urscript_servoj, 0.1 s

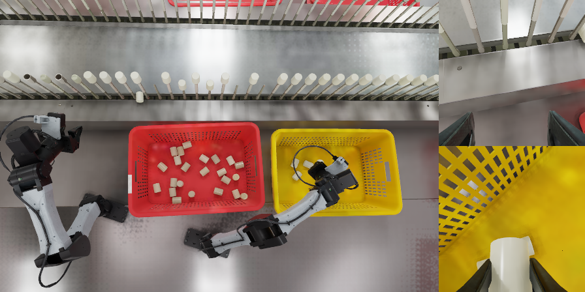R joints -43 130 120 -50 -22 -11, 452 -566 22, 59 -5 -80, -36 -91 -22, 27. L joints 36 61 75 -60 20 17, 260 351 185, 73 10 -67, 17 -99 3, 56. Camera 202 -146 1081, 18 0 -98, 32 -95 6
servoj([-0.7431, 2.2686, 2.0952, -0.8707, -0.3773, -0.1885]) # right
rq_move(185) # right
servoj([0.6255, 1.0718, 1.3130, -1.0396, 0.3515, 0.2952]) # left
rq_move(111) # left

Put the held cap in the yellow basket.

servoj([-0.7515, 2.3214, 2.0443, -0.8363, -0.2734, -0.2281]) # right
rq_move(200) # right
servoj([0.6353, 1.0521, 1.3148, -1.0367, 0.3484, 0.3111]) # left
rq_move(109) # left
